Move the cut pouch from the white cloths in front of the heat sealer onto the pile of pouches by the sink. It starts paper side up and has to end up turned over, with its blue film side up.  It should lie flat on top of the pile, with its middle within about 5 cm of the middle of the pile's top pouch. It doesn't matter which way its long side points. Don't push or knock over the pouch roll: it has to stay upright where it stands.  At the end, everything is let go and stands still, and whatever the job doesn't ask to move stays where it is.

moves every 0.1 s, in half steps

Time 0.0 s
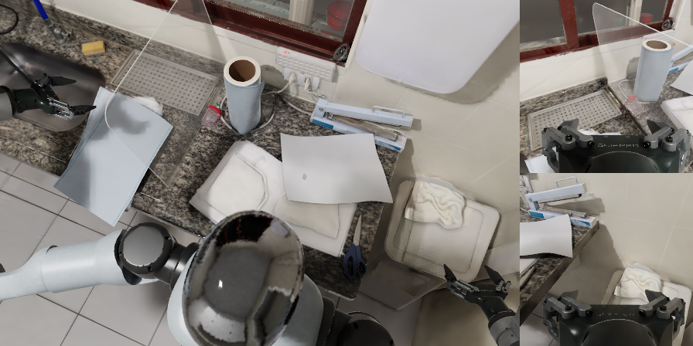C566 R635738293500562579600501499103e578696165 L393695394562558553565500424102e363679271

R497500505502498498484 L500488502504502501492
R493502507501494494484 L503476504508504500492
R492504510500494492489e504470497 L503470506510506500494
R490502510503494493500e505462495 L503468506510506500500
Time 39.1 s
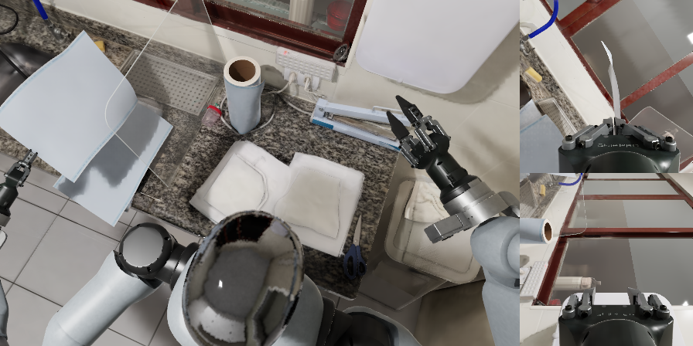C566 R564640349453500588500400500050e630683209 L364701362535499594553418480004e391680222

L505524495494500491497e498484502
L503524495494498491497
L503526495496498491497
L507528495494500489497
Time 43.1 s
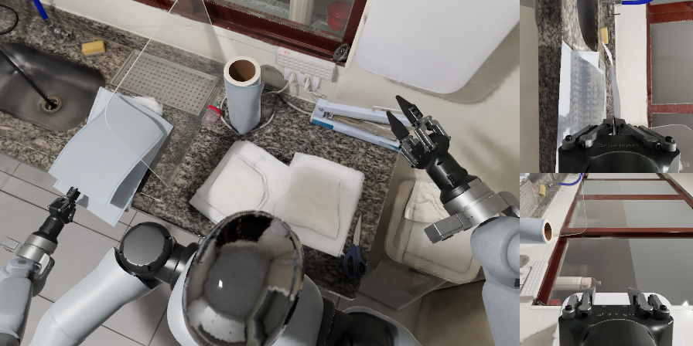C566 R564640349453500588500400500050e630683209 L371747353528513595507401512004e386676227

L504506499499500496497
L504506499497500496497
L504508499497500496497
L506510499499500496497
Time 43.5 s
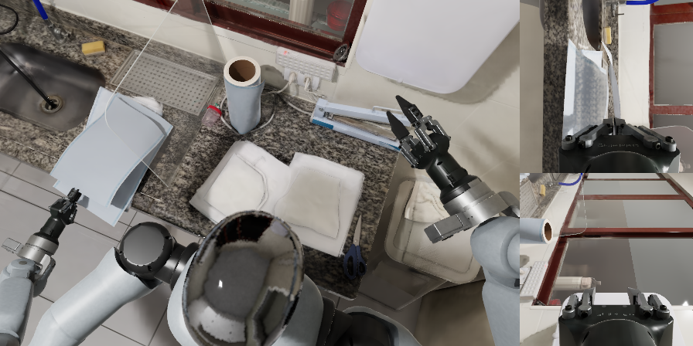C566 R564640349453500588500400500050e630683209 L372749353528514595506401513004e386676227

L506508499499500496497
L504504499
hold
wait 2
L500506500
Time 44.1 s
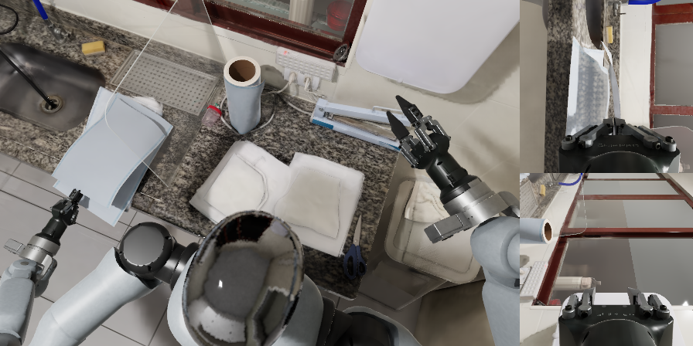C566 R564640349453500588500400500050e630683209 L372749353528514595505401513004e386676227

L500514500
L500520500
L500522500
L498522500485494505518
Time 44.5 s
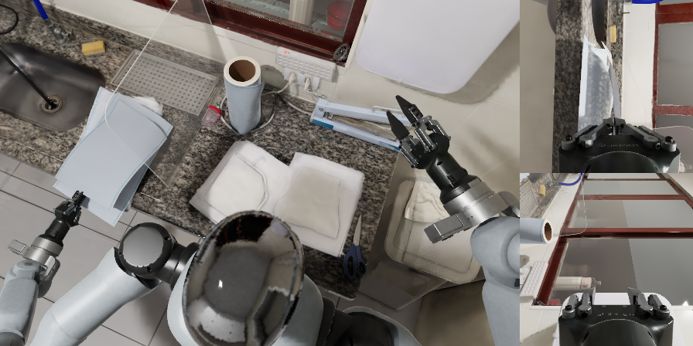C566 R564640349453500588500400500050e630683209 L372754353527517595504401516005e385677228

L498524498469490508518
L506514499465492509514
L508514500467494508500
L506506491481498506500e529492472
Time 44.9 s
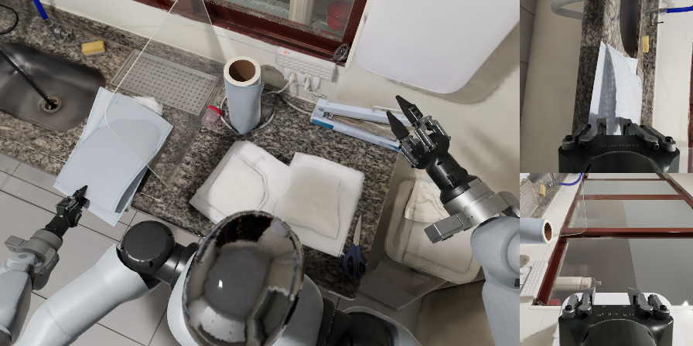C566 R564640349453500588500400500050e630683209 L371759352520540589508408539020e387665228

L505498483e538532454
L494494479504496499500
L492496477
L493500473
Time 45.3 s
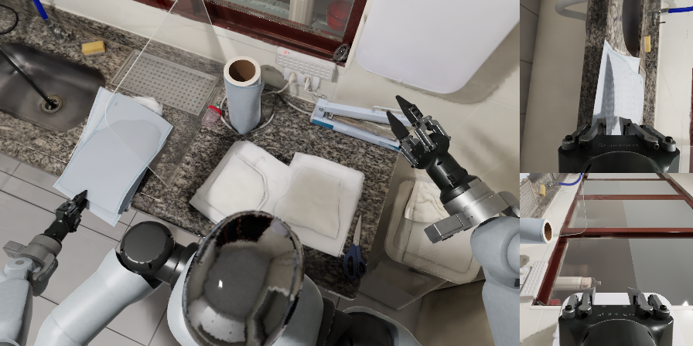C566 R564640349453500588500400500050e630683209 L371759347519540590508408539020e392668222

L491502473
L490480471506498499516
L488456470512498498516
L488448470516498497526
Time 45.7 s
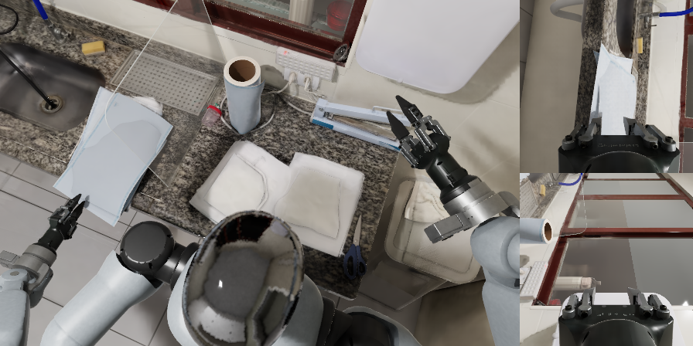C566 R564640349453500588500400500050e630683209 L370753342519534592506406534037e396667219

L489446472516498499518
L490470481508498500511e509486496
L495490495e495486507
hold
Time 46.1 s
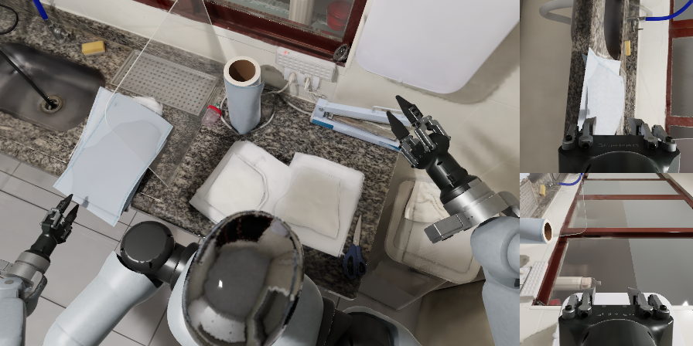C566 R564640349453500588500400500050e630683209 L368748339519530594506405529050e399666217

hold
hold
hold
hold
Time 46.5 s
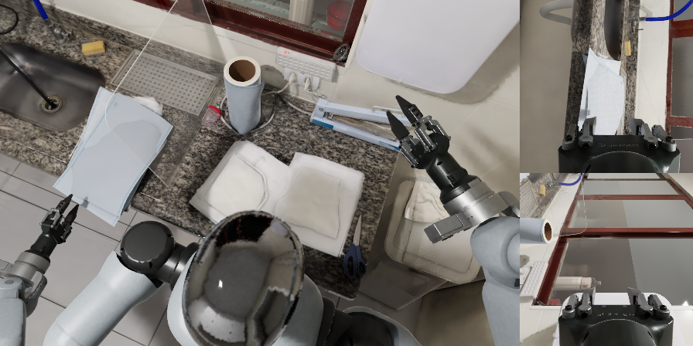C566 R564640349453500588500400500050e630683209 L368748339518530594506405529050e399666217

hold
hold
hold
hold
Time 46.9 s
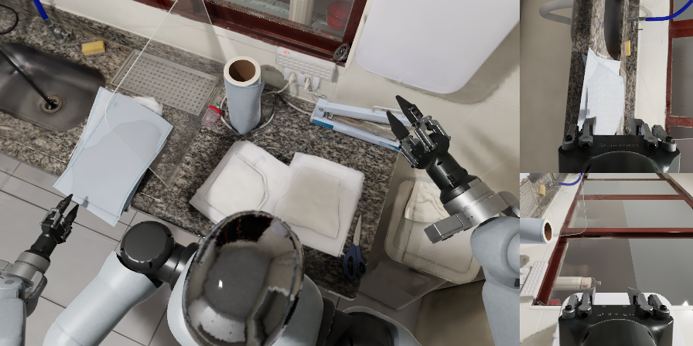C566 R564640349453500588500400500050e630683209 L368748339519530594506405529050e399666217

hold
hold
hold
hold
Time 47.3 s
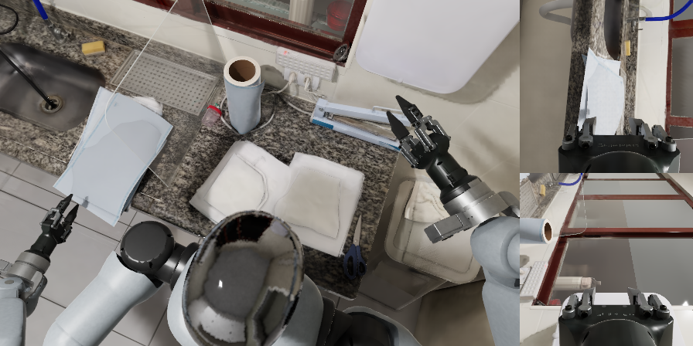C566 R564640349453500588500400500050e630683209 L368748339519530594506405529050e399666217

done
